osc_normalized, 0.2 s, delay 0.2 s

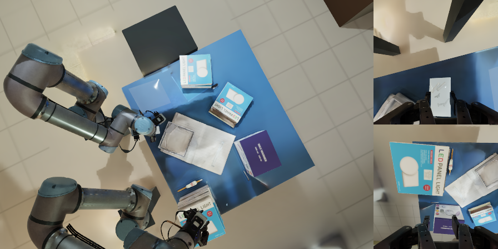R 369 -358 430, 48 -1 -88, -2 100 -2, 44. L 306 93 64, 0 0 -100, 25 97 0, 37. Camera 434 -78 1420, 4 8 -100, 89 -45 0

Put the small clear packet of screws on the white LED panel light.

[0.000, 0.000, 0.000, 0.000, 0.000, 0.000, -0.01, 0.002, 0.002, 0.001, 0.000, 0.000, 0.000, 0.37]
